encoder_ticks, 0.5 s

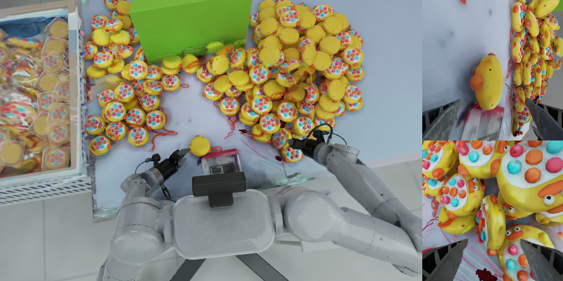R joints 15 25 -52 -119 101 26 -6, 286 -328 100, 52 32 -79, -16 -87 -46, 55. L joints 126 -64 -89 -110 -95 40 2, 287 99 62, 55 -71 -44, 27 -34 90, 69. Camera -35 20 1224, 31 -2 -95, -10 -100 -1
2214,2338,1452,693,3195,2341,1985,55,3482,1317,1032,798,965,2507,2071,69

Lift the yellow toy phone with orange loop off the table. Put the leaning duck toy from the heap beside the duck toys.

2279,2231,1324,745,3251,2245,1983,54,3417,1294,1093,846,987,2478,2085,68
